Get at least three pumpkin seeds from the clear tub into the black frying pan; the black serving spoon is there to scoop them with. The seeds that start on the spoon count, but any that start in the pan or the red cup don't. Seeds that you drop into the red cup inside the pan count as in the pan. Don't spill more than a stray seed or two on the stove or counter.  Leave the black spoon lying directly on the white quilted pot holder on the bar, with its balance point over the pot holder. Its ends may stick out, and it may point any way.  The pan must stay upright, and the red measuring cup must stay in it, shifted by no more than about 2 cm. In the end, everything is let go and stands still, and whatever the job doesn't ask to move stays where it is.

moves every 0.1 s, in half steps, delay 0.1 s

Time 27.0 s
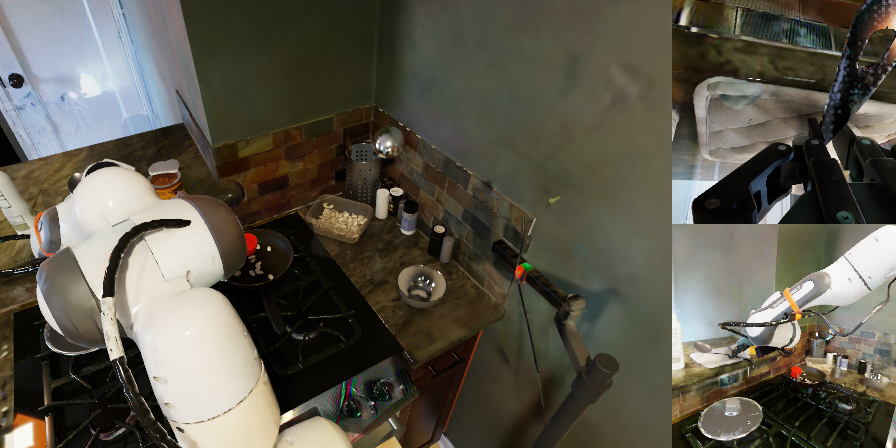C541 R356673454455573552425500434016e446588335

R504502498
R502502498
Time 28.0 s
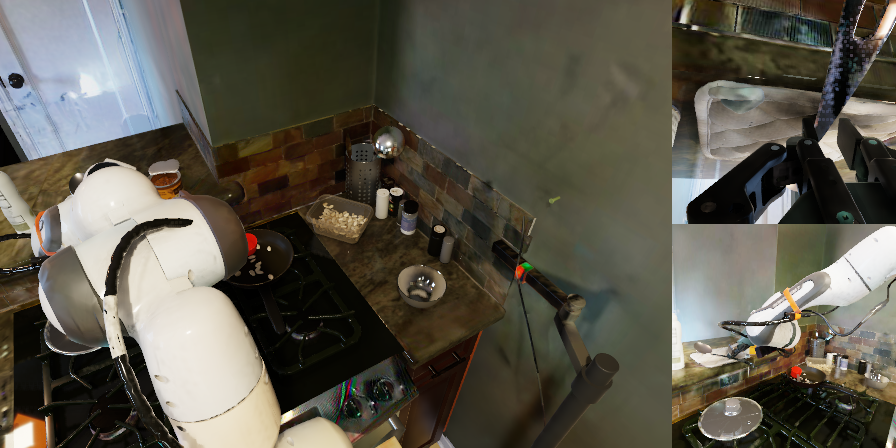C541 R356673454454572552425500434032e446588335

R503504494500500500507
R503506494
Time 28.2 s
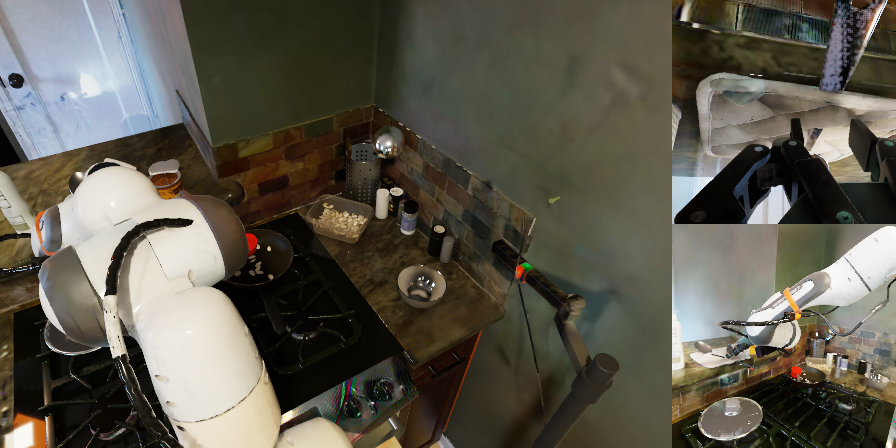C541 R356673454454572553425500434040e446588335

R503506494
R503506494
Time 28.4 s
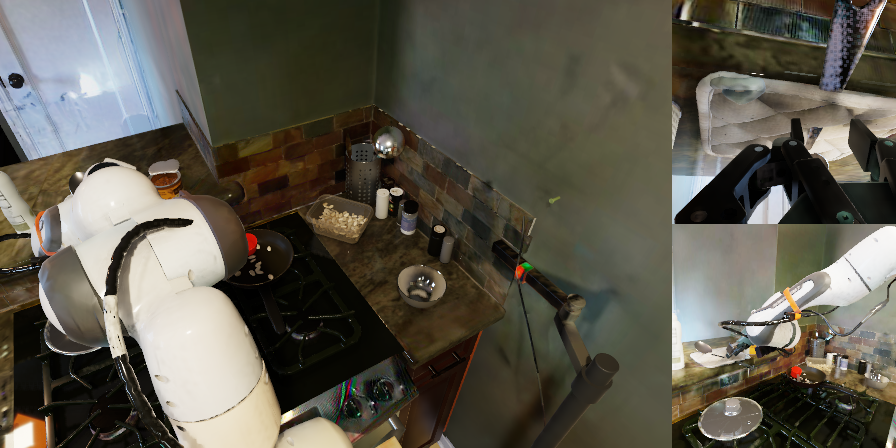C541 R356673454454571553425500434040e446588335

R503508494
R503508494
R503508494
R503508494
R511484485
R518458478
R538422454498500498540
R560394432498500498540
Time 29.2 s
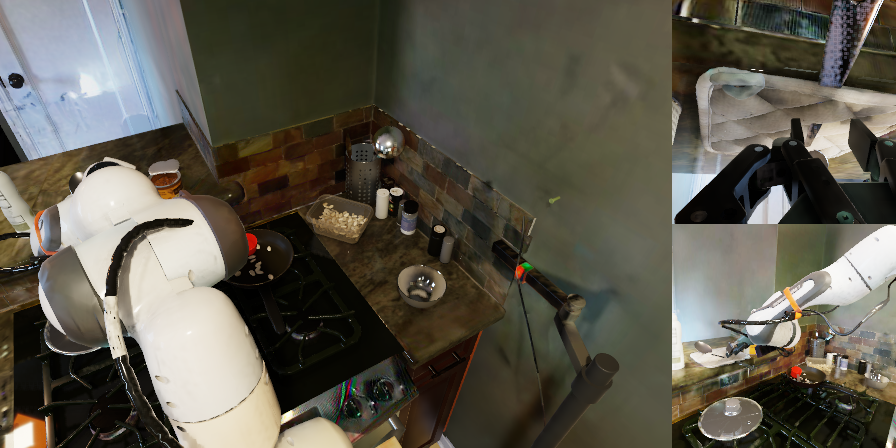C541 R357667454453570554425500434046e448586333

R577384410496500496540
R588388395493500495537
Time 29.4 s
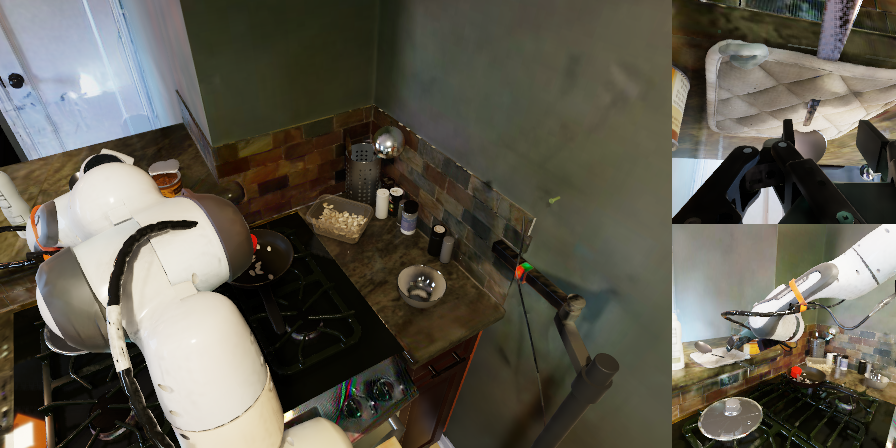C541 R359660451453569555425501434060e451583329

R573426410491500495527
R555464430491500495518
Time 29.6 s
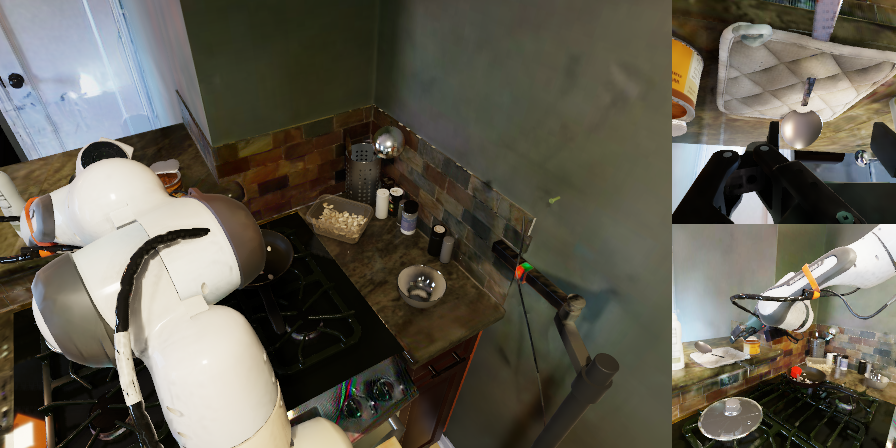C541 R364652446452569555425501434079e455579322

R535496452491502495508
R523512470491502495500
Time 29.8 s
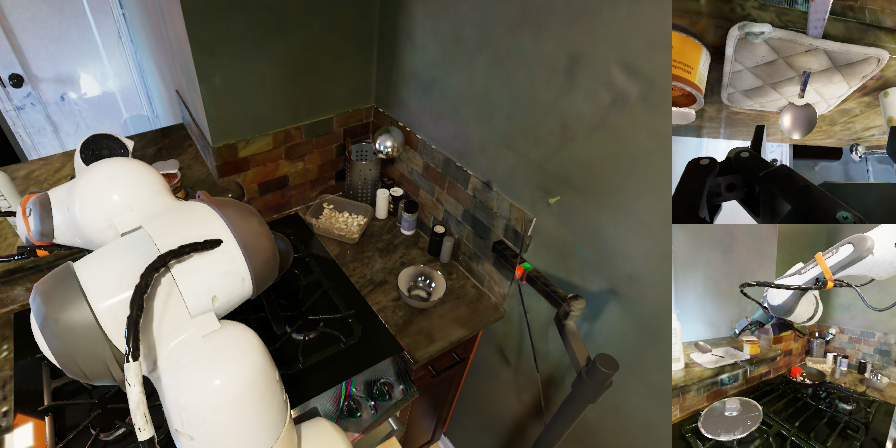C541 R366649443452569554425501434088e458577318

R516516478491502495500
R514510482493502495500
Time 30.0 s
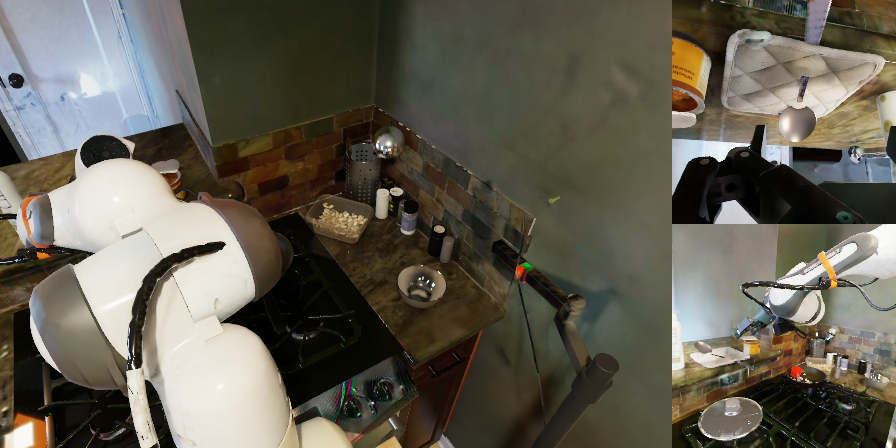C541 R366650442453570554425501433087e458576318

R515506484494502497500
R513504487494502497500
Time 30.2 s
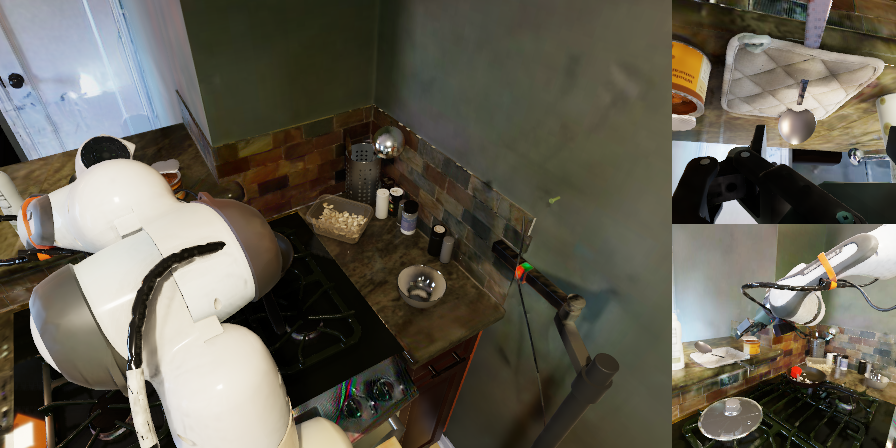C541 R367651442453570554425501433087e459576318

R513504487494502497500
R513504487494502497500
R513504487494502497500
R513504487494502497500
R513504485494502497500
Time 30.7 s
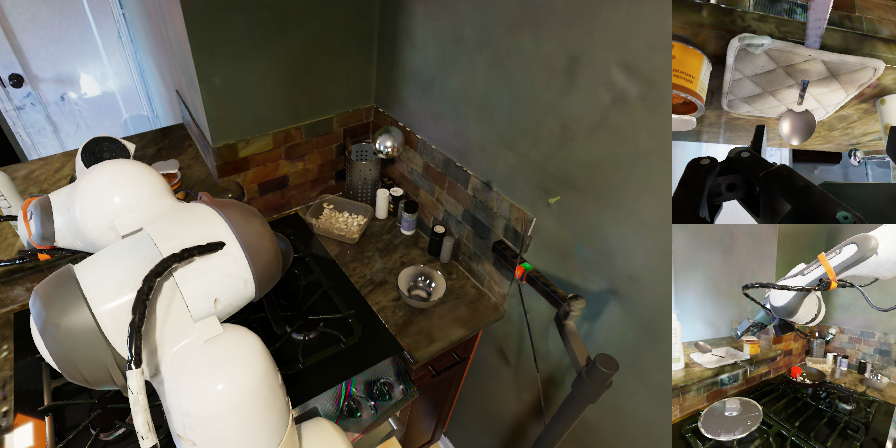C541 R367651442453570554425501433087e459576318

R511502487494502497500
R509498487
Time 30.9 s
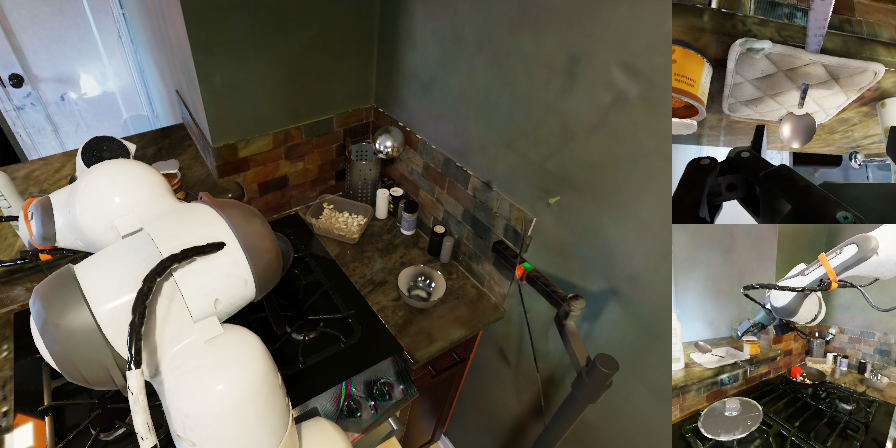C541 R367651442454571553425501434087e459576318

R507498489
R505498489
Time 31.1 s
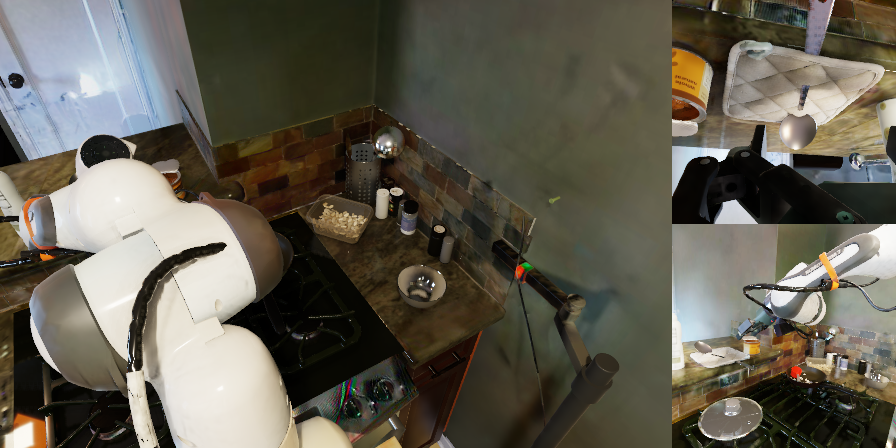C541 R367651441454571553425501434087e459576317

R505498491
R505500491
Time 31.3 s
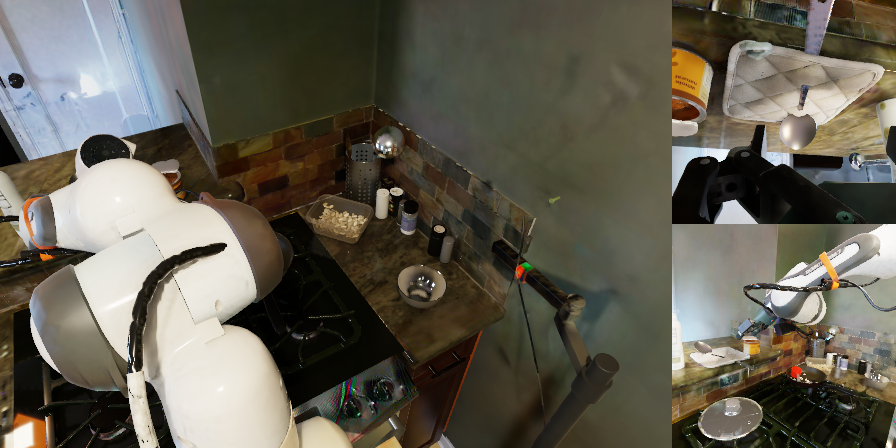C541 R367651441454571553425501434087e459576317

R505500491
R505498491
R505498491
R505498491
R505498491
R505498491
R505498491
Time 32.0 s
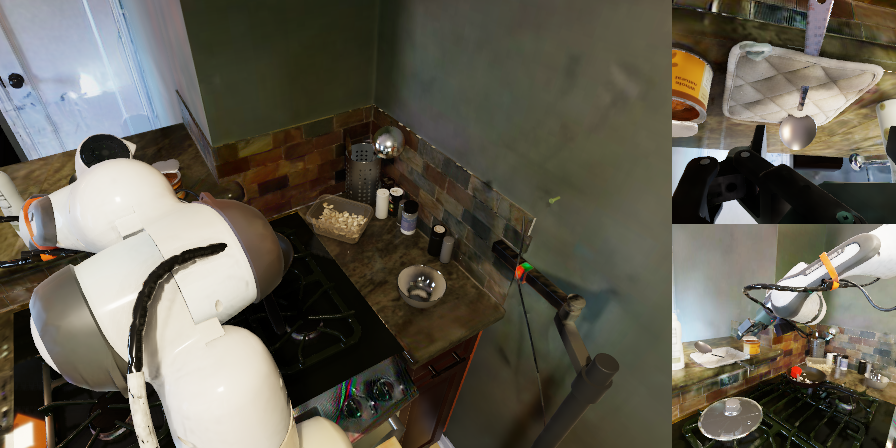C541 R368651441454572552425500434087e459576317

R503500494
R502500496
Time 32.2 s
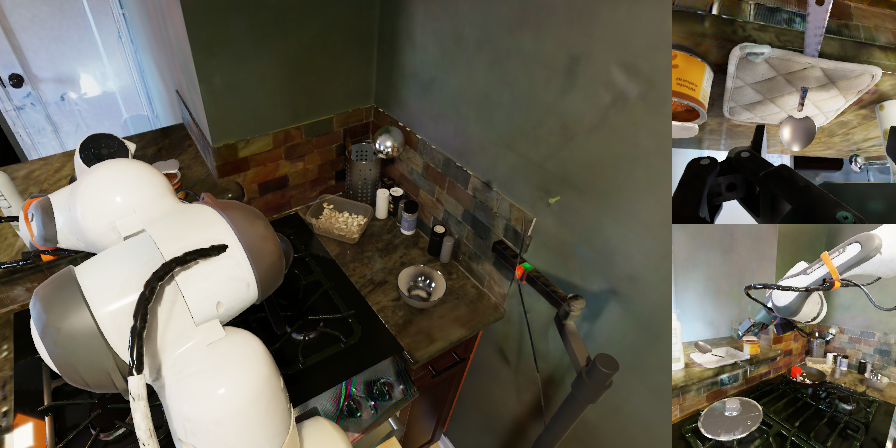C541 R368651440454572552425500434087e459576317

hold
hold
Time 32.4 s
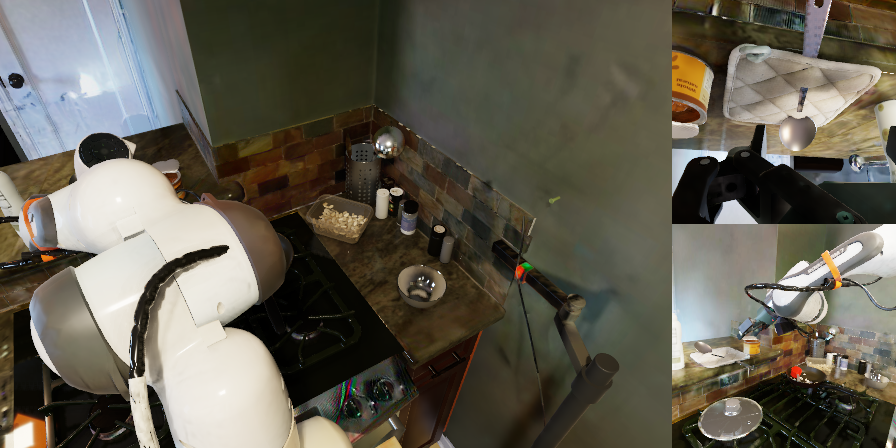C541 R368651440454572552425500434087e460576316

hold
hold
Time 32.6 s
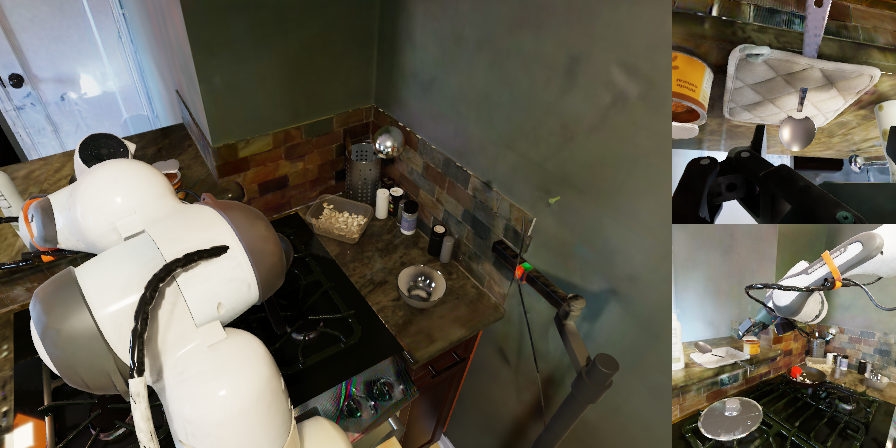C541 R368651440454572552425500434087e460576316

hold
hold
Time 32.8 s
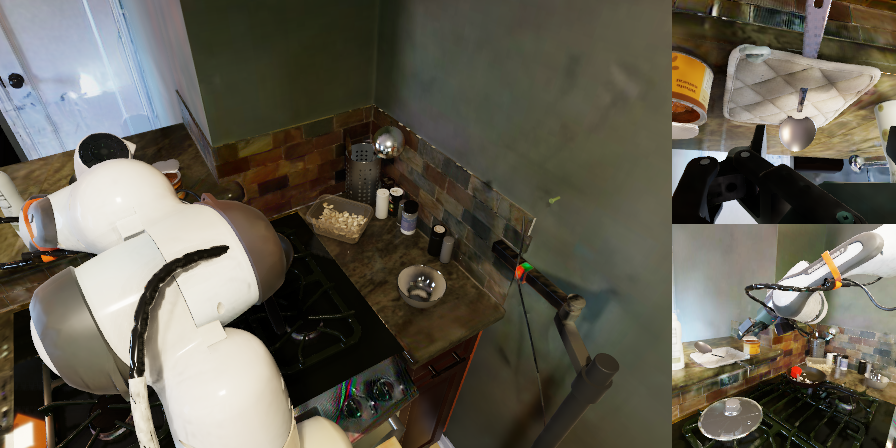C541 R368651440455572552425500434087e460576316

hold
hold
